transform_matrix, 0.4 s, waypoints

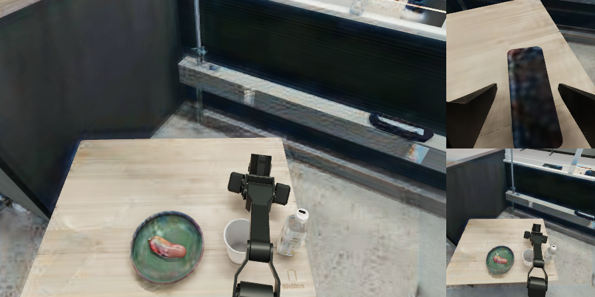R 607 -138 43, 59 -22 -78, -34 -94 0, 86. Camera 99 37 841, 65 -6 -76, -7 -100 3
matrix: 0.729 -0.342 0.593 0.607 -0.263 -0.940 -0.218 -0.138 0.632 0.003 -0.775 0.043; gripper: 0.086

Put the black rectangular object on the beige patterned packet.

matrix: 0.730 -0.342 0.592 0.597 -0.263 -0.940 -0.218 -0.135 0.631 0.004 -0.776 0.057
